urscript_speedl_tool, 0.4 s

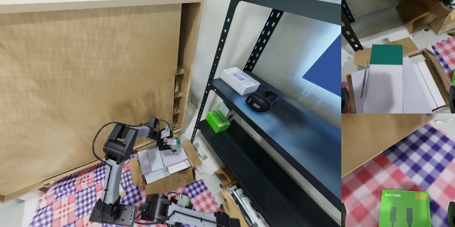R 114 1077 171, 27 68 68, 95 -5 -32, 98. L 21 810 466, 79 62 1, 3 -3 -100, 98. Camera 1214, 2 74 67, 100 -3 0

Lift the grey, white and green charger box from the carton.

speedl(in_tool([-0.130, 0.040, 0.082, 0.09, -0.01, 0.07]), a=5) # right
rq_move(0) # right
speedl(in_tool([0.000, 0.000, 0.000, 0.00, 0.00, -0.01]), a=5) # left
rq_move(0) # left
